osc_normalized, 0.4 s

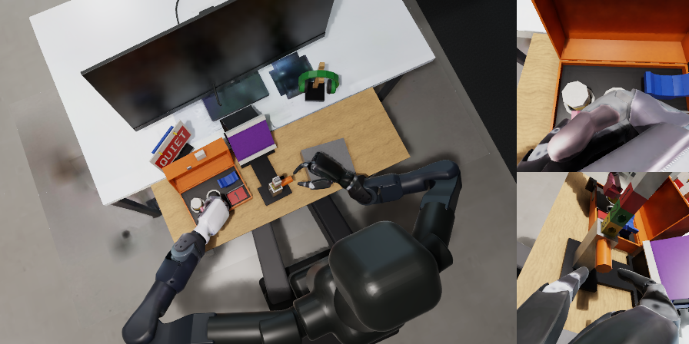R 348 -53 105, 23 87 -44, 87 2 50, 31, tips 16 92 171, 17 139 186, 0 92 117, -19 97 120, -36 104 117. L 388 235 99, 58 6 -81, 9 -100 -1, 64, tips -6 80 166, -5 159 177, 10 97 113, 24 100 112, 41 104 109. Camera 177 167 1456, 18 -8 -98, -44 -90 0

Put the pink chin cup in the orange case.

[0.000, 0.000, 0.000, 0.000, 0.000, 0.000, 0.20, 0.000, 0.000, 0.000, 0.000, 0.000, 0.000, 0.000, 0.000, 0.000, 0.000, 0.000, 0.000, 0.000, 0.000, 0.000, -0.010, 0.007, -0.071, -0.001, 0.003, 0.001, 0.63, 0.000, 0.000, 0.000, 0.000, 0.000, 0.000, 0.000, 0.000, 0.000, 0.000, 0.000, 0.000, 0.000, 0.000, 0.000]
